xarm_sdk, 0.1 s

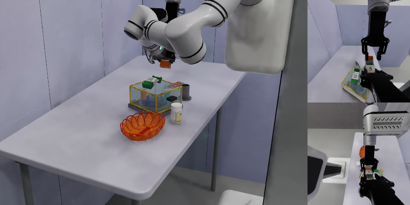R 288 -2 270, -1 28 -96, 100 8 1, 40. L 291 18 210, 5 -84 -54, -100 -6 0, 36. Camera -151 1232 592, 34 -85 -39, -93 -37 1
right.set_servo_cartesian([287.8, -2.2, 270.2, 179.6, -16.5, 94.4])
right.set_gripper_position(525)
left.set_servo_cartesian([290.5, 18.0, 210.3, 179.9, -57.0, -86.7])
left.set_gripper_position(477)

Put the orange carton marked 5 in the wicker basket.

right.set_servo_cartesian([291.3, -31.1, 268.9, 180.1, -34.1, 93.2])
right.set_gripper_position(439)
left.set_servo_cartesian([290.5, 17.9, 210.4, 179.9, -57.0, -86.8])
left.set_gripper_position(393)
